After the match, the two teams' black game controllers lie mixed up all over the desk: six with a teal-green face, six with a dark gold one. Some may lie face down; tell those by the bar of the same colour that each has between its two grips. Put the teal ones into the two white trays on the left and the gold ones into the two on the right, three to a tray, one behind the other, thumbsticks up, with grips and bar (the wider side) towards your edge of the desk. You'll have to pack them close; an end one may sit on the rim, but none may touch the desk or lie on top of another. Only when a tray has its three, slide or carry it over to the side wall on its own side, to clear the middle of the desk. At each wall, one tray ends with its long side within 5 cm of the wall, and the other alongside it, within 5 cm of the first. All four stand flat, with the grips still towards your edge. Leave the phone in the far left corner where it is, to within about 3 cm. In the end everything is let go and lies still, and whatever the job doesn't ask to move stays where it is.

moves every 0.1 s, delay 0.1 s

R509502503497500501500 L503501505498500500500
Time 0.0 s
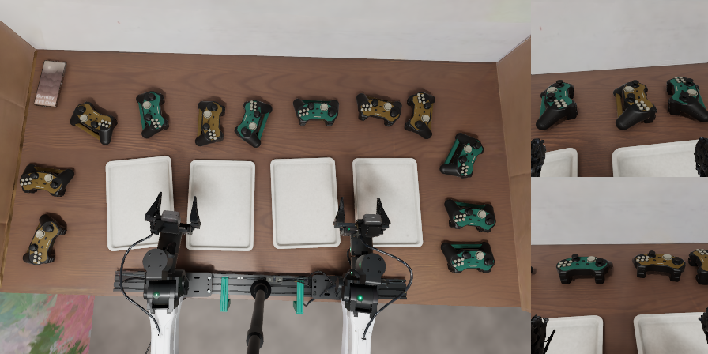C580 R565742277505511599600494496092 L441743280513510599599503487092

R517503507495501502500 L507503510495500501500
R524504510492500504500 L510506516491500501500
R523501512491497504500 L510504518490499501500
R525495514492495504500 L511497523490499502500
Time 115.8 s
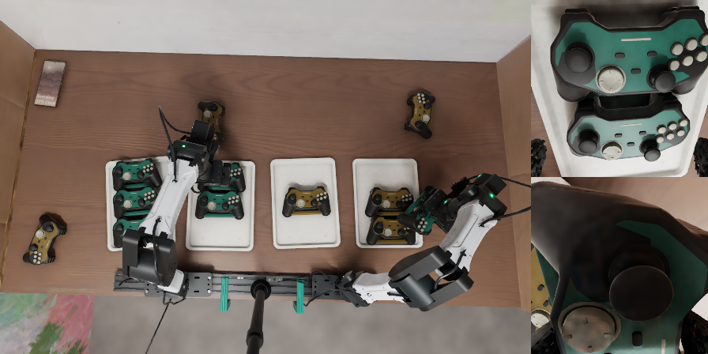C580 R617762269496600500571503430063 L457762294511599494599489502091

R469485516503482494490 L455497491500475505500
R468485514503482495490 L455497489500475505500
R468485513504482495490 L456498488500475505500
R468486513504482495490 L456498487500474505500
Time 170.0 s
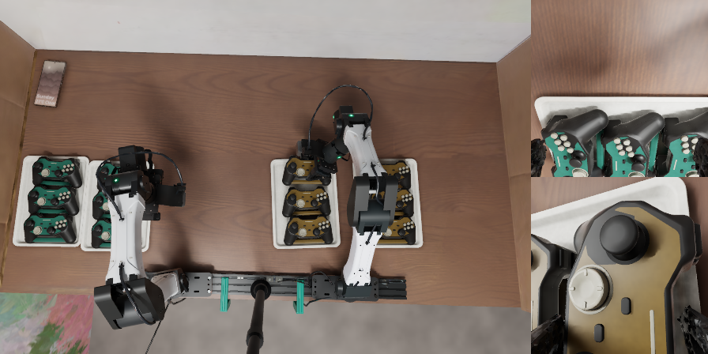C580 R533778303444577470498535594067 L421755280493600501497501400092

R496501492496501503490
R496501493496501503490
R496500494497501503490
R496499496498501503490
R497498497
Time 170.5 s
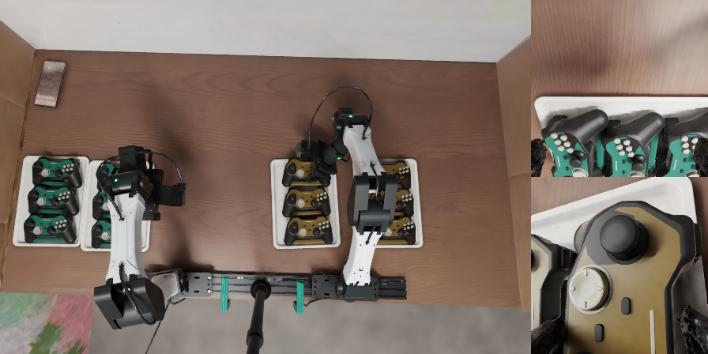C580 R532779302443576468498537593067 L421755280493600501497501400092

R498498498
hold
hold
hold
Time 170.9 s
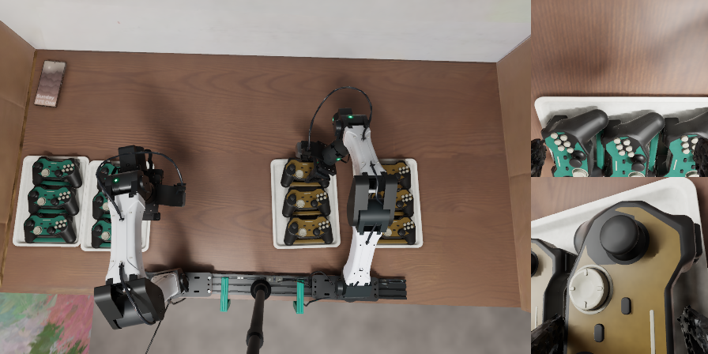C580 R532779301442575468498538593067 L421755280493600501497501400092

hold
R501503500500498499490
R502506501499496497490
R503510502499495496490
R505513505500494495490
R504509506502494495490
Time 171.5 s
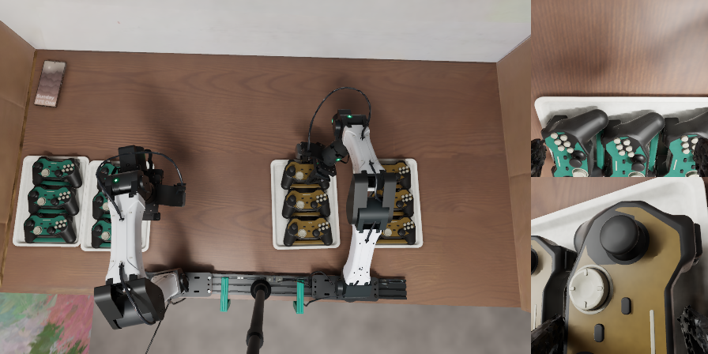C580 R532781300443573463497542591067 L421755280493600501497501400092

R504504508504495496490
R503501508504496496514
R503501508504497497514
R503502507504497497512
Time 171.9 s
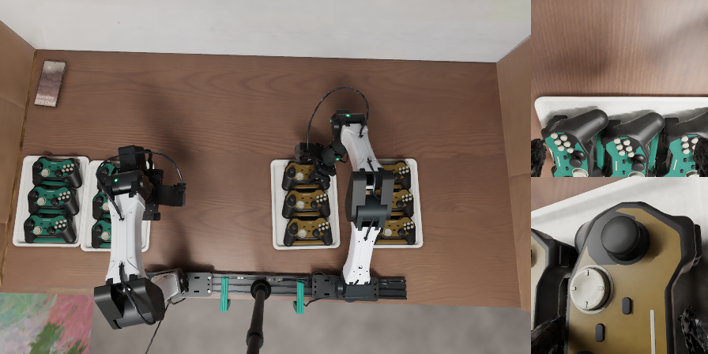C580 R532781300444574462495542590080 L421755280493600501497501400092

R503502507504497497500
R503503505503498497500
R503503504502498497500
R504493503503499498500
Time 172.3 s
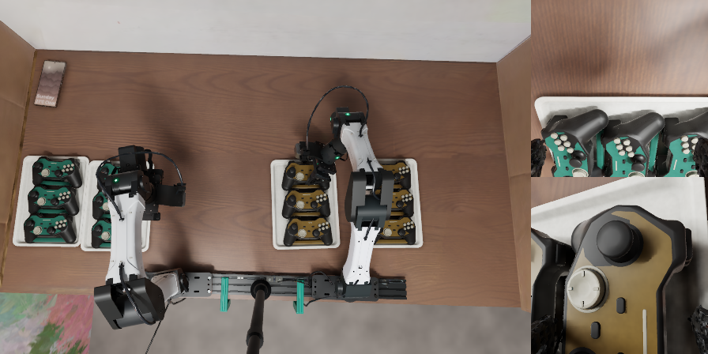C580 R533781301446576463494540591080 L421755280493600501497501400092

R505481505505500500500
R507467506507500501500
R509454508510500502500
R505445507514500501500
